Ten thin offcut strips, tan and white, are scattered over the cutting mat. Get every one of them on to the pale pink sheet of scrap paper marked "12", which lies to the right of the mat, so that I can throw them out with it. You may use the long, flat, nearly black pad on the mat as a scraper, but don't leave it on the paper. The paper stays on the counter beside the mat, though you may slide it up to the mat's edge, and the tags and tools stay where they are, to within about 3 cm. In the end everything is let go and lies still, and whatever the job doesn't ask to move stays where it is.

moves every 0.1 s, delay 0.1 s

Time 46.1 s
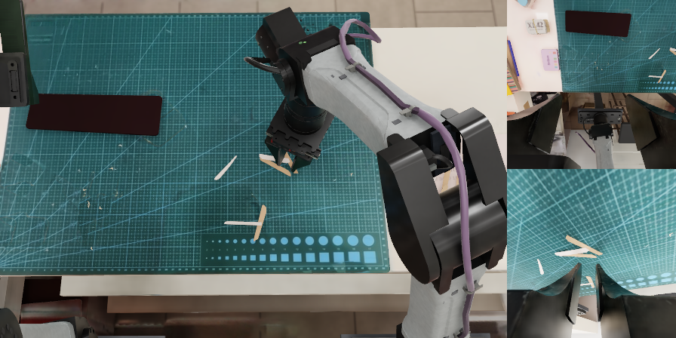C571 R509707325500600501587501451021 L428638320500589545600499503087

R460493502498507498500
R465493498498506498500
R472493497498506498500
R478493497498506498500
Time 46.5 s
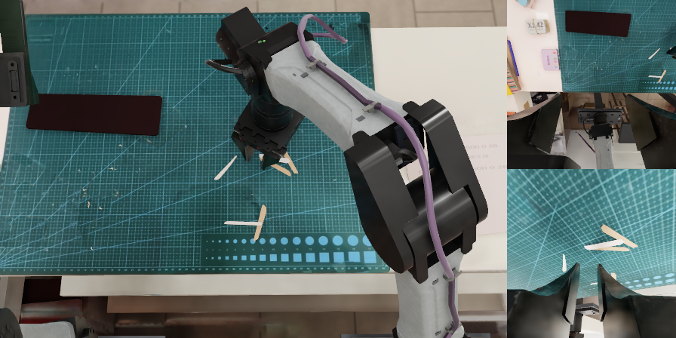C571 R498707326500600501586501448023 L428638320500589545600499503087

R479493498498506498500
R480494497498504498500
R483494496498504498500
R486494496498504498500
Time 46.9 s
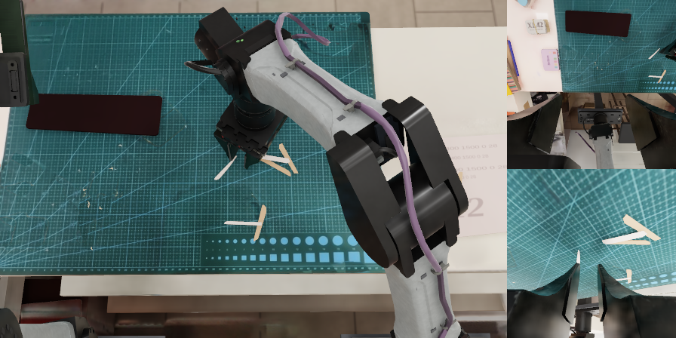C571 R492707327500600501584500446023 L428638320500589545600499503087

R488493496499503498500
R489493496499503498500
R489493496499502498500
R488494496499502498500
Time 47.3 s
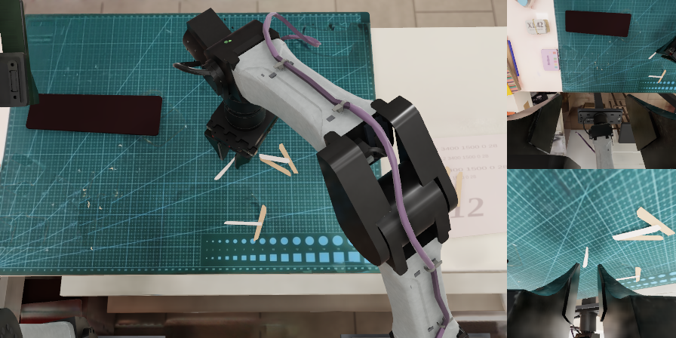C571 R489707327500600501583501445023 L428638320500589545600499503087

R491494496498502498500
R494494495498502498500
R497494495498502498500
R498494495
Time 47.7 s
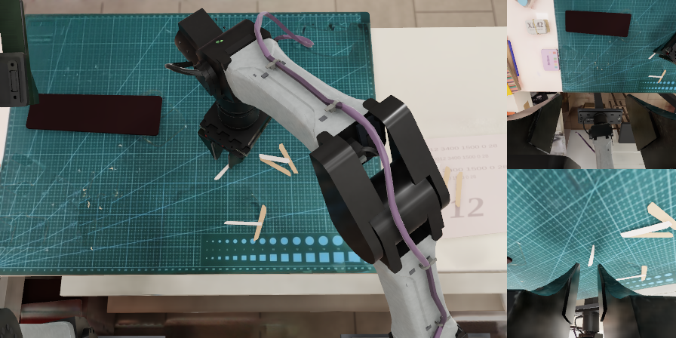C571 R488707327500600501583500444023 L428638320500589545600499503087

R497494495
R497494496
R498495496
R499497497
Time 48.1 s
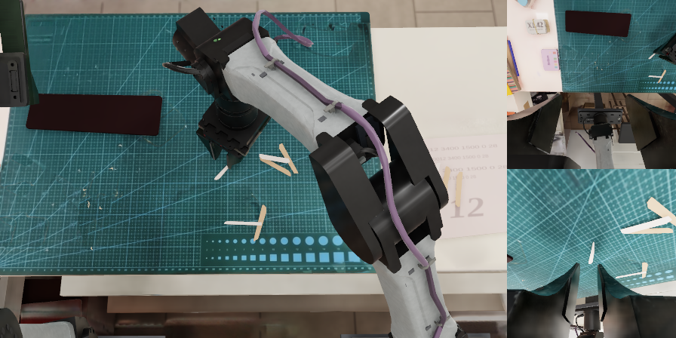C571 R487706326501600500582499443023 L428638320500589545600499503087

R501499498
hold
hold
hold
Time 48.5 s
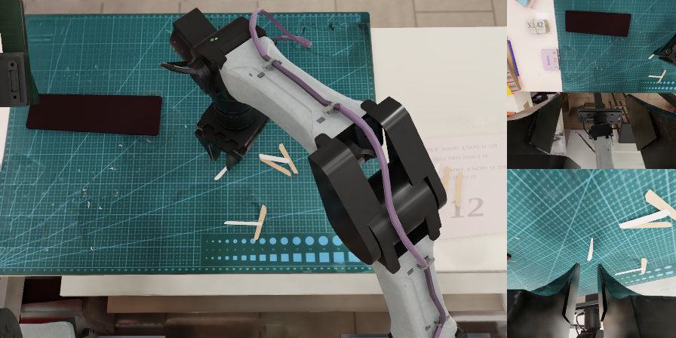C571 R487705326502600499582498443023 L428638320500589545600499503087

hold
R500512500
R500523500
R500526500
R500526501
R498517503503500501500
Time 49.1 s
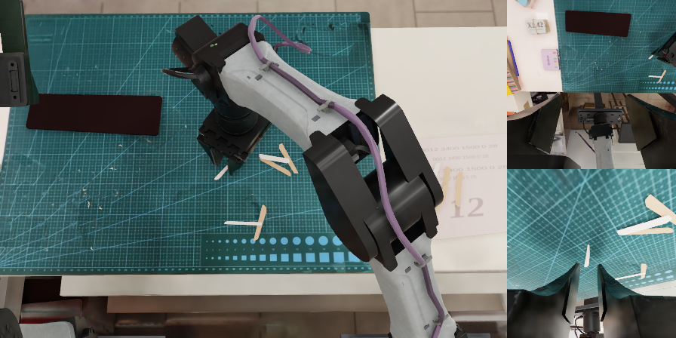C571 R488710324503600496582495443023 L428638320500589545600499503087

R497510504503500502500
R497507504503500502500
R498507504503500502500
R499506503503500501500
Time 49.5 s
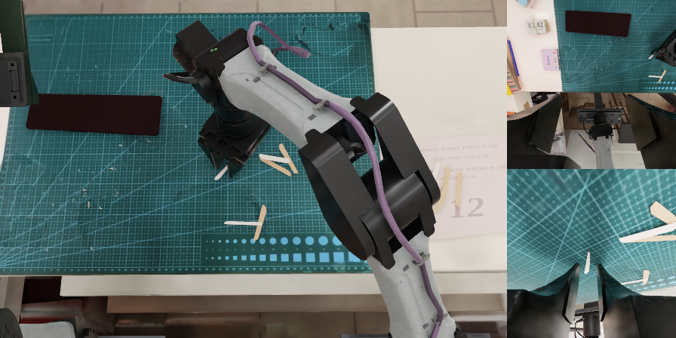C571 R487711325503600497582496443023 L428638320500589545600499503087

R499506502
R499505502502500501476
R500505501502500501476
R502505499501500499489
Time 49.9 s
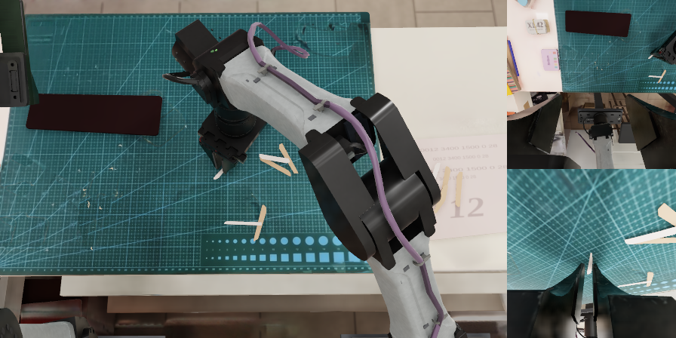C571 R486712326501600499582499443004 L428638320500589545600499503087

R502505500
R502505500
R502505500
R502489500
R502473500
R518464498
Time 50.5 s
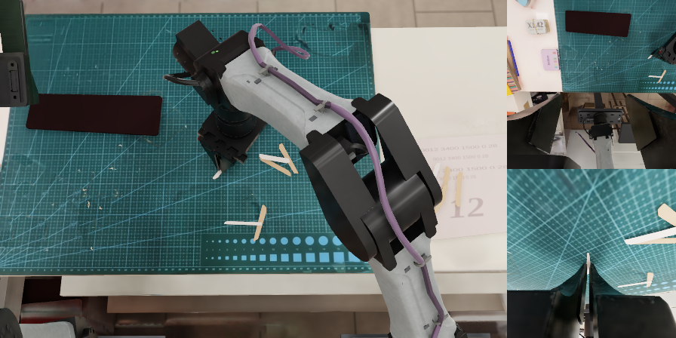C571 R487711325501600499582499443004 L428638320500589545600499503087

R534455496
R532460496
R526467497
R515478497
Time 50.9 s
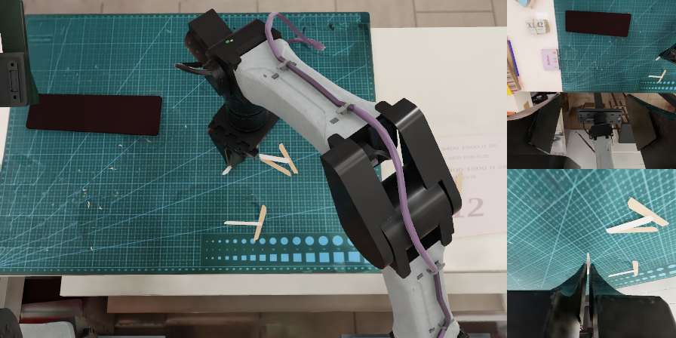C571 R492703326500600500581500441004 L428638320500589545600499503087

R511486495499497498497
R510487495499497499497
R510487495
R507487497
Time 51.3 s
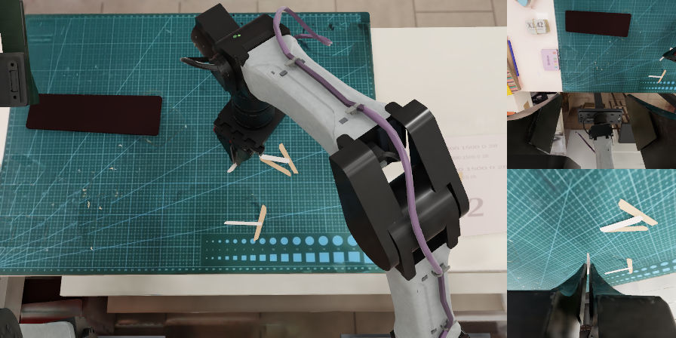C571 R493703325501600498582498443004 L428638320500589545600499503087

R505488499
R504492500
R502496502
R501499502
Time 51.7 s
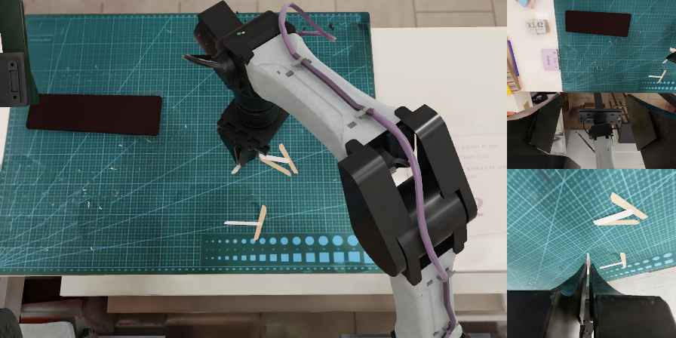C571 R494700324501600498583498444004 L428638320500589545600499503087

R500500502
R499500502
R499500502
R499500502
R499500502
R499500502
R499500502
R499500502
R499500502
R514501500501496500497
R529502498501491500497
R541503495501487500497
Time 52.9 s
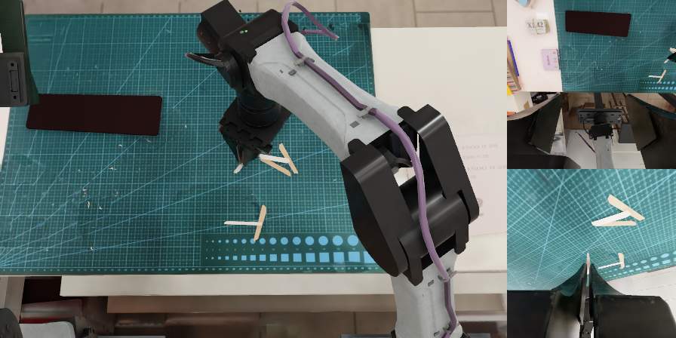C571 R498700324502600498584497446004 L428638320500589545600499503087

R544504496502484500497
R542505497503481501497
R540506498503480501497
R541507498502479502497
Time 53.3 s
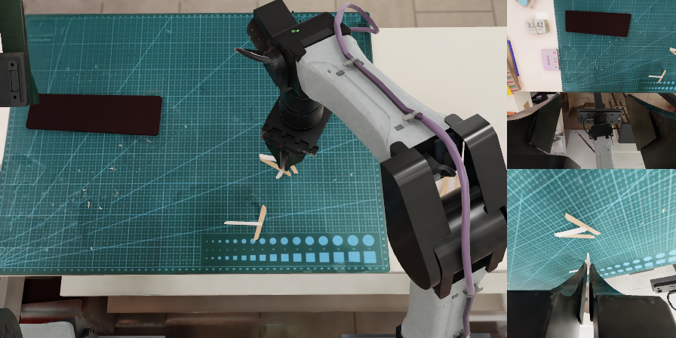C571 R514700322502600497590497457004 L428638320500589545600499503087

R541507498502479502497
R541507497502479501497
R541507496502479501497
R541506497503479501497
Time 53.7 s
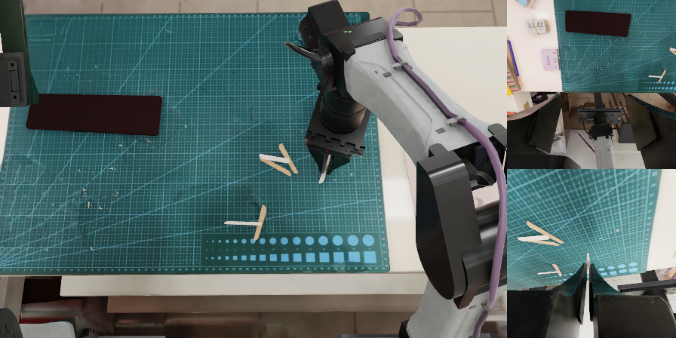C571 R528701321502600497596497472004 L428638320500589545600499503087

R542507497503479501497
R543507497503479501497
R543507498502478501497
R542508498502478501497
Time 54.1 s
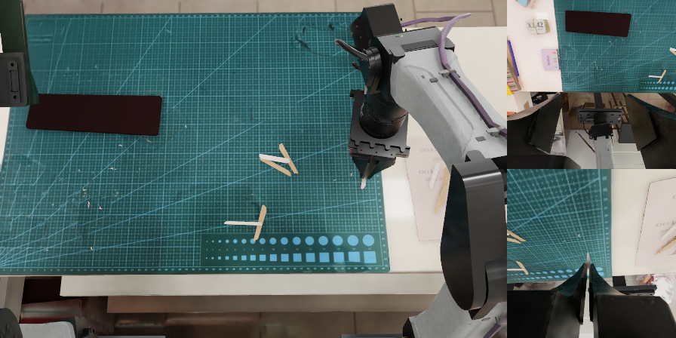C571 R543701319501600498599499488004 L428638320500589545600499503087

R542508498502478501497
R542508496502478501497
R543507497502478501497
R543507497502478501497
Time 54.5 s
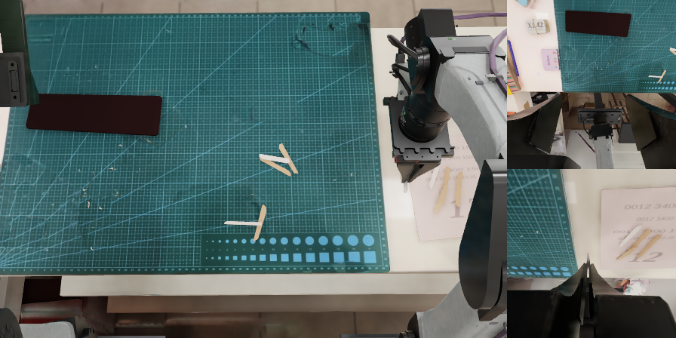C571 R555702318501600498600499502004 L428638320500589545600499503087

R543508497502478500497
R542508497502478500497
R540508497502478500497
R537507499502480500497
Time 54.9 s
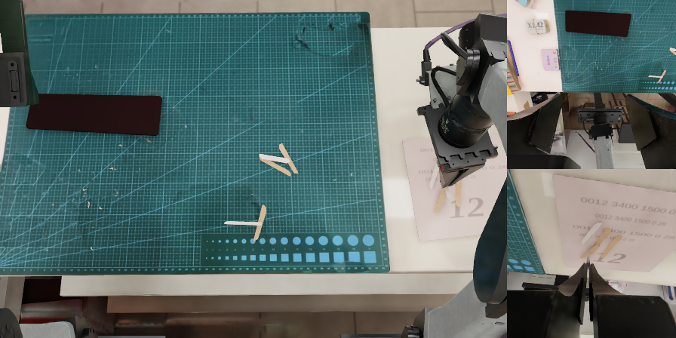C571 R572703316500600499598500520004 L428638320500589545600499503087

R531508499502482500497
R525508500502484500497
R520508501502486500497
R513508502501490501497
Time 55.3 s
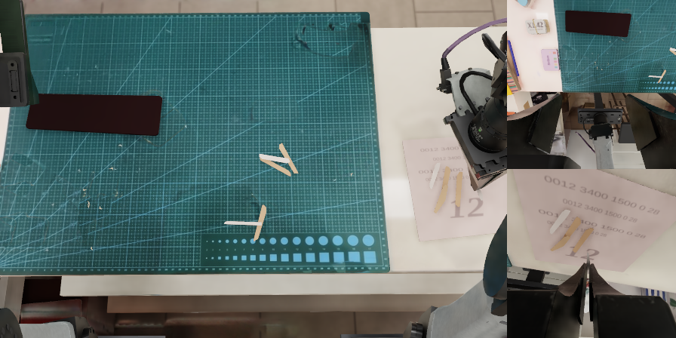C571 R581703315500600500594500533004 L428638320500589545600499503087

R509512503501493501497
R506514503501495501497
R505517504501497501497
R504519502
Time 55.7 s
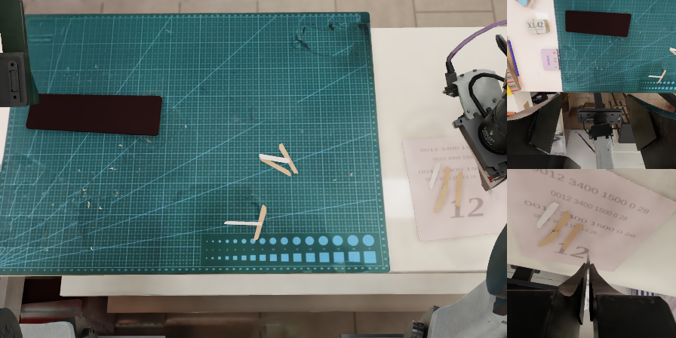C571 R584703316501600502592499538004 L428638320500589545600499503087

R503521501
R502523501
R501522501
R500520501498499502515
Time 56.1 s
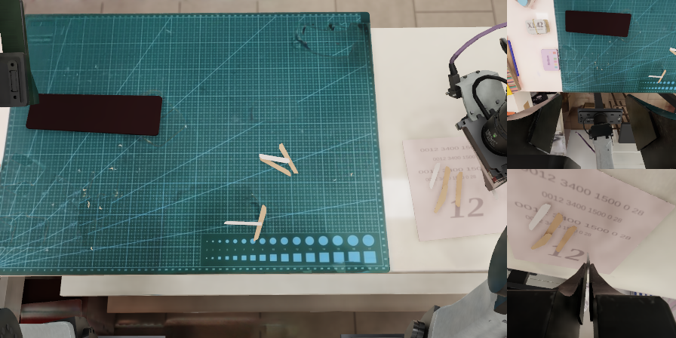C571 R585705316501600502592498538004 L428638320500589545600499503087

R499517500498499502515
R499516500498499502512
R499515500
R498515500
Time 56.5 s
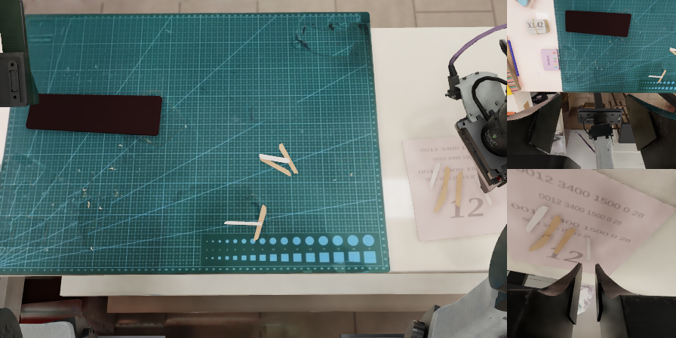C571 R585706316501600502592498539018 L428638320500589545600499503087

R498513499
R498508500
R499503502
hold
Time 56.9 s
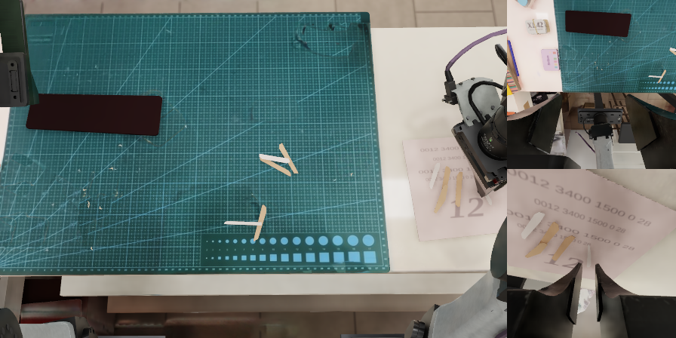C571 R585709316500600500592500539018 L428638320500589545600499503087

hold
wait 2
R496487499
R494475499
R479475497500495500500
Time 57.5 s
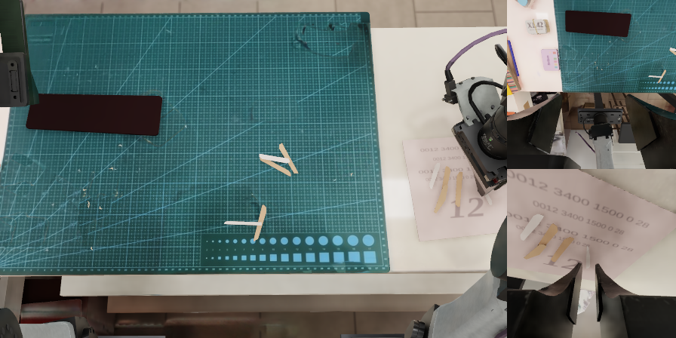C571 R585709316500600500592500539018 L428638320500589545600499503087

R466477496501491500500
R454481495501487500500
R463487490500491500500
R464491488498491501500
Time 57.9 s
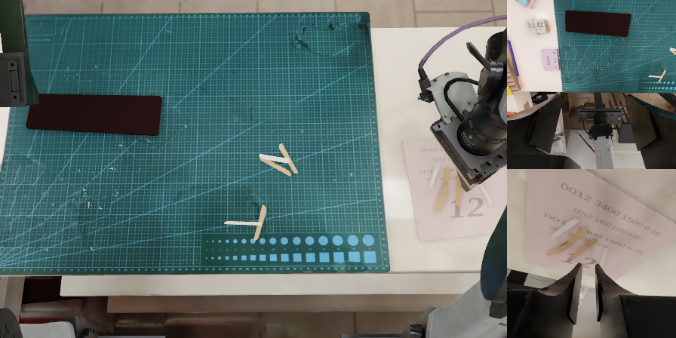C571 R575705316500600502585499552018 L428638320500589545600499503087

R461492487499491500500
R454491488499488500500
R464490490500492500500
R467490491501493500500
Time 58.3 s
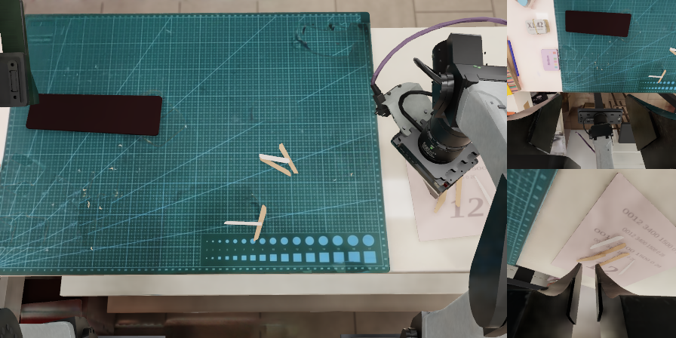C571 R562706314500600500577500564018 L428638320500589545600499503087

R465491489500492500500
R456491488500489500500
R466491491501492500500
R468492490501493500500
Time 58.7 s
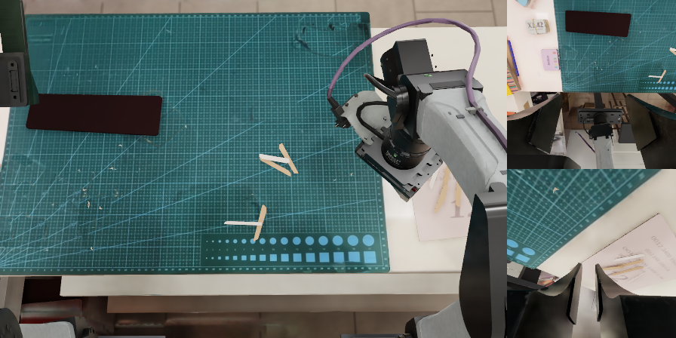C571 R551706313500600500567500574018 L428638320500589545600499503087

R466492490501492500500
R457492490501489500500
R467492491501492500500
R469492492501493500500
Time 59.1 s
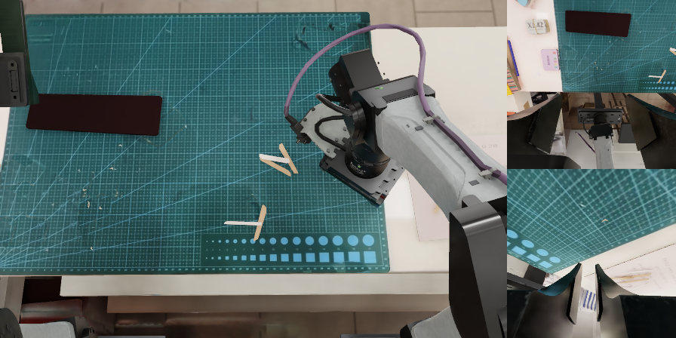C571 R541706310500600500558500581018 L428638320500589545600499503087

R466492494501492500500
R457492494501489500500
R466492497501492500500
R467493498501493500505
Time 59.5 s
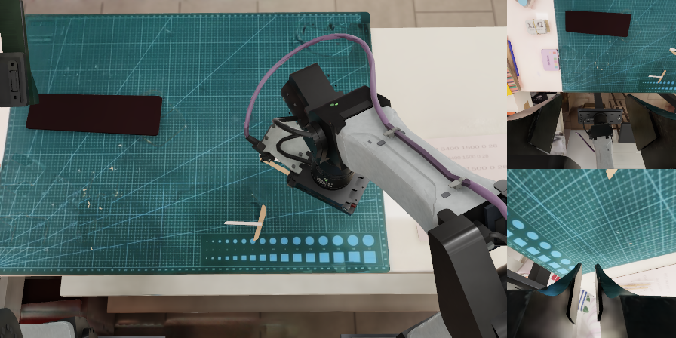C571 R528706307500600500545500589018 L428638320500589545600499503087

R464494497500492500505
R456494496500489500500
R465494496500492500500
R467493496500492500500
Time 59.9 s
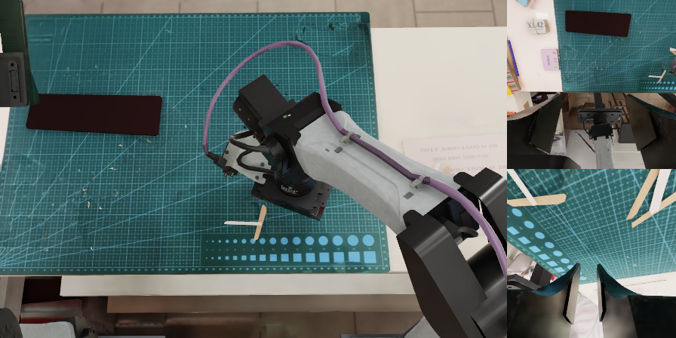C571 R517706306500600501533499594022 L428638320500589545600499503087

R465493495500491500500
R459493495500489500500
R467494493499491499500
R474494493499493499500
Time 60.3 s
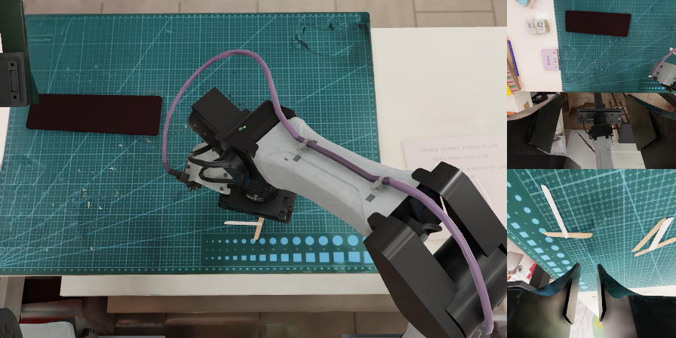C571 R505706306498600502521499598022 L428638320500589545600499503087

R479493494499495498500
R479493493499494498500
R481493494499495498500
R486493494499496498500
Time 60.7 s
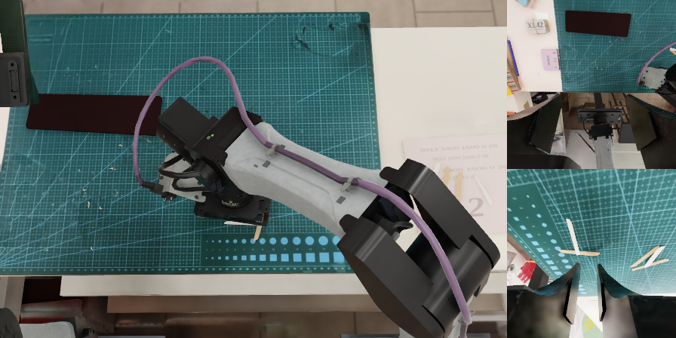C571 R498707305498600502515498599022 L428638320500589545600499503087

R490493494499497498500
R491493494499497498500
R491493494499497498500
R491493495499497498500
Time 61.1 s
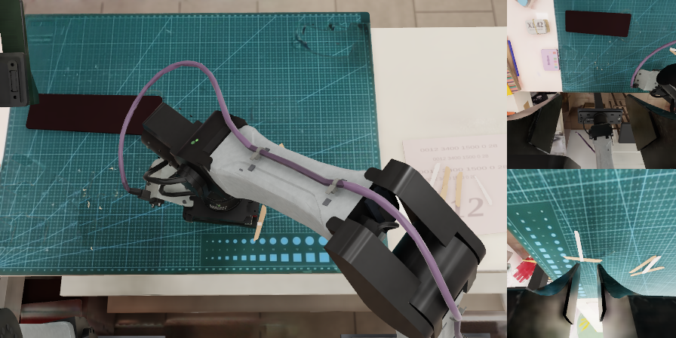C571 R495707304498600502512498599022 L428638320500589545600499503087

R491493495499496498500
R494493495499497498500
R497493495499498498500
R499493495498499498500
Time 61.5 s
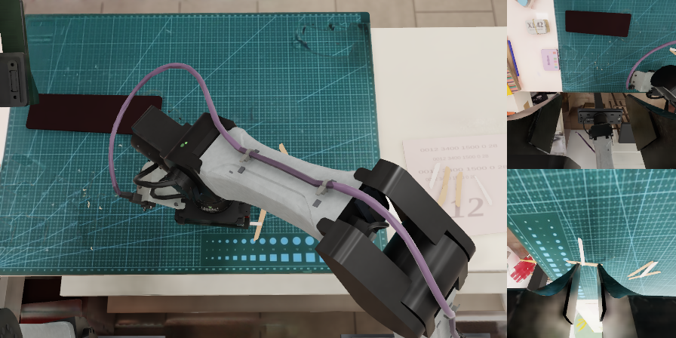C571 R493707304498600502510498600022 L428638320500589545600499503087

R499493496498499498500
R499493496
R499493496
R500495495
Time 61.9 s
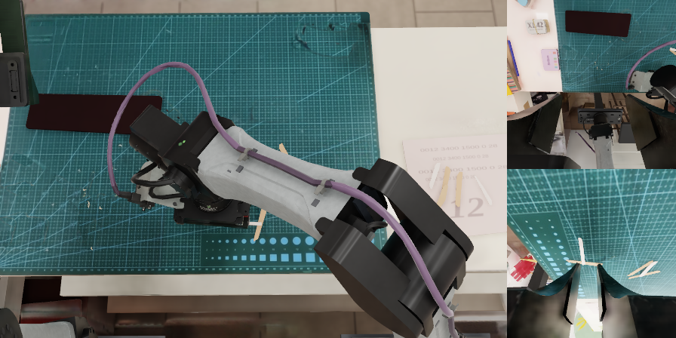C571 R492706304499600501509499600022 L428638320500589545600499503087

R500497496
R501499497
hold
hold
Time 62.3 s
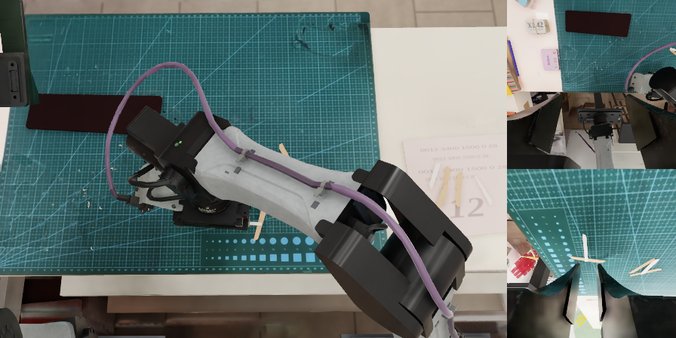C571 R493705303500600500509500600022 L428638320500589545600499503087

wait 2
R497512498
R496524496
R496527496
R497526498
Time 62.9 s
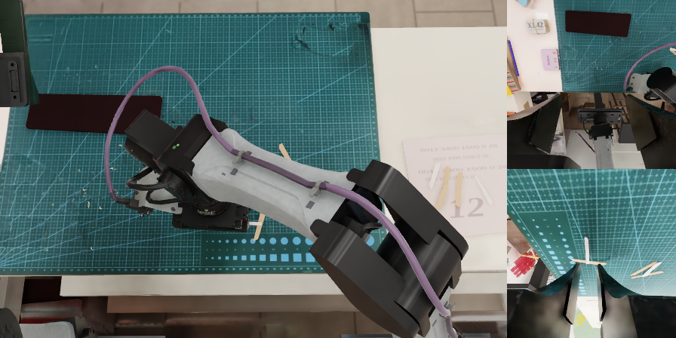C571 R493709301502600499507501600022 L428638320500589545600499503087

R497517501
R496511503503502503500
R497509502502502502500
R498508501
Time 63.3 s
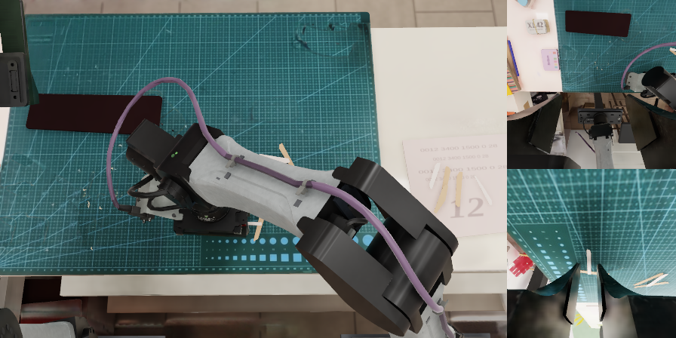C571 R492711302501600499507501600022 L428638320500589545600499503087

R499507501
R499507501
R499507500501501501477
R500506500501501501477
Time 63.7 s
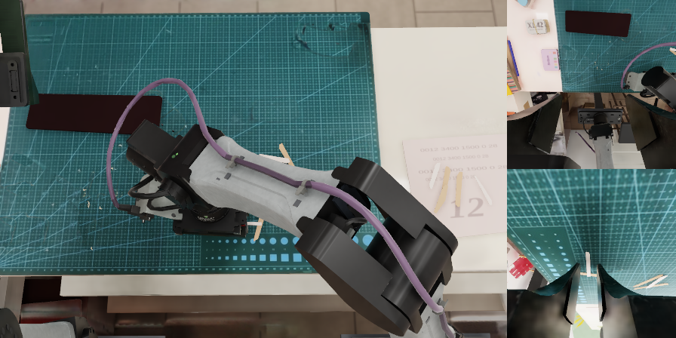C571 R492711302501600501507499600016 L428638320500589545600499503087

R501505497499501501490
R502505495
R502505495
R502505495
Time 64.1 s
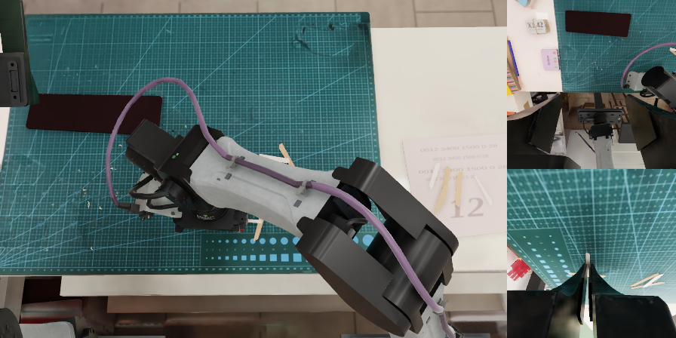C571 R492711303500600502508498600003 L428638320500589545600499503087

R502489495
R502473494
R517464498
R532455501
R528458502
R523468501
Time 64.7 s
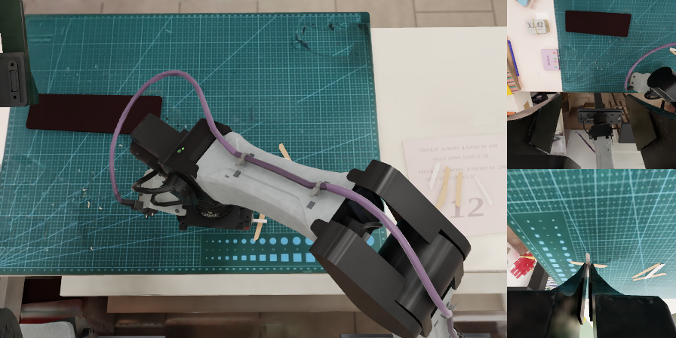C571 R496704304499600502510498599003 L428638320500589545600499503087

R515482495498497499498
R511489493498497498498
R510489494498497498498
R509488495498498499498
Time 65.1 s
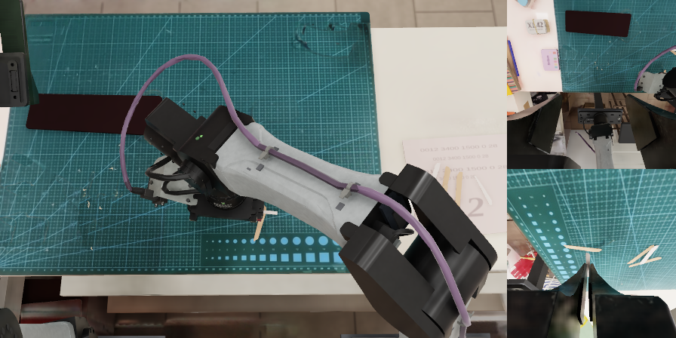C571 R498703304499600501510499599003 L428638320500589545600499503087

R507488496
R504490498
R501493499
R500497501
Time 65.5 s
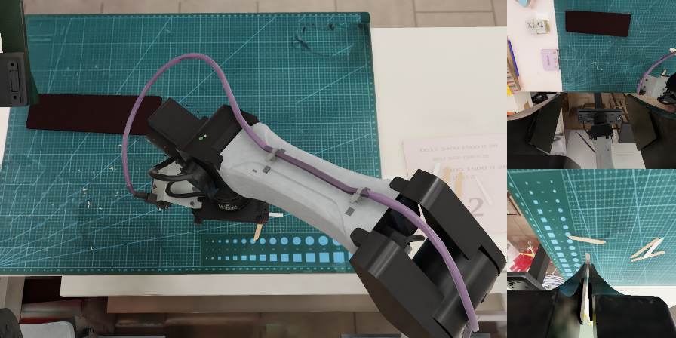C571 R500700302500600500508500600003 L428638320500589545600499503087

R499499502
R498500503
R498499503
R498499503
R498500503
R498499503
R497499503
R497500502
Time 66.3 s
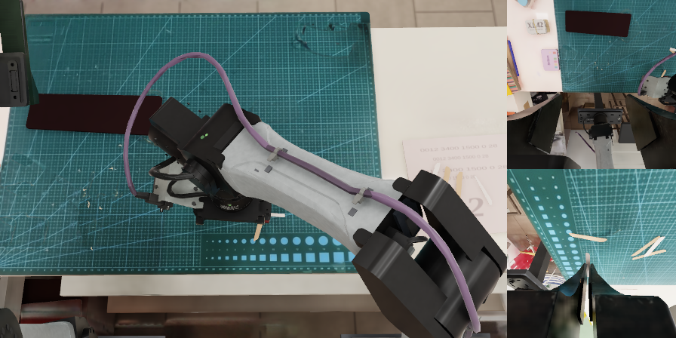C571 R500700303500600500508500600003 L428638320500589545600499503087

R498501501
hold
hold
R514502503501504500498
R529503506501508500498
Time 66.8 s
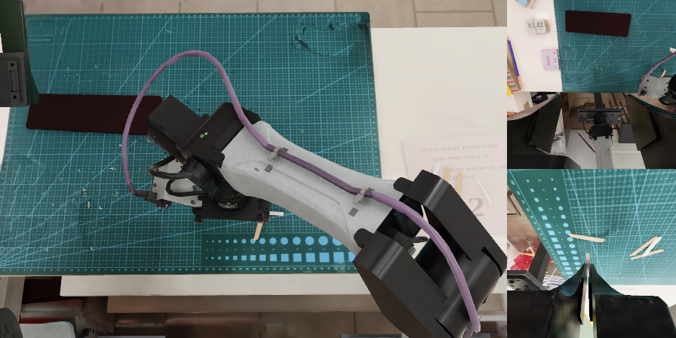C571 R500700303500600500508500600003 L428638320500589545600499503087

R541504507500511500498
R545504507501512500498
R543504508502512501498
R541505507502511501498
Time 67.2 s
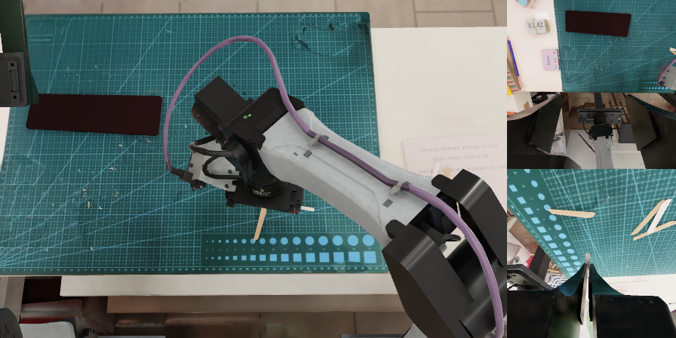C571 R514700306501600499524501597003 L428638320500589545600499503087

R541506508502511501498
R541506509502510501498
R541507508502510501498
R541507508502510501498
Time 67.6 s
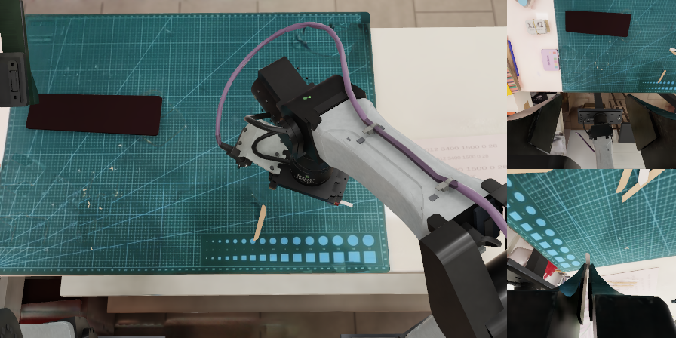C571 R529701309501600499539501592003 L428638320500589545600499503087

R541506508502510500498
R541506508502509500498
R541506508502509500498
R542507507502509500498
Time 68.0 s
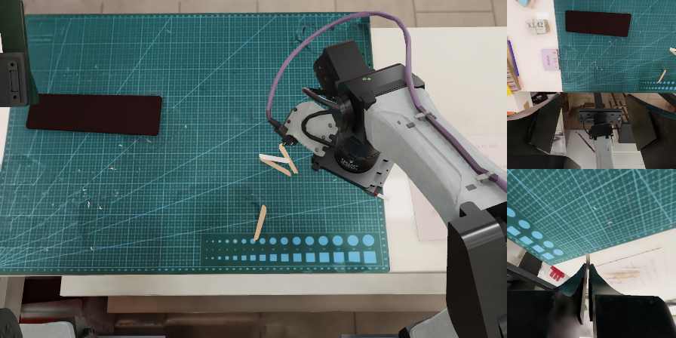C571 R543701312500600499552501586003 L428638320500589545600499503087

R542507507502509500498
R542507507502509500498
R542507507501509500498
R541508508501509500498
